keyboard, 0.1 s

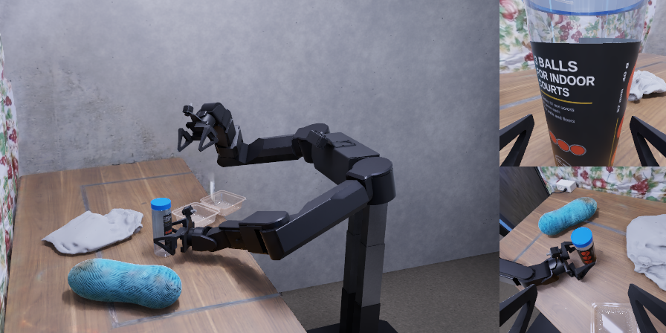R -198 578 1764, -40 56 -72, -79 19 59, 94. L -279 816 1602, -97 0 23, 23 1 97, 99. Base. Camera 888, 0 34 94, 100 0 0

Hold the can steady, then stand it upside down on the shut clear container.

R> a1 r2 w1 L> a3 w1 x1
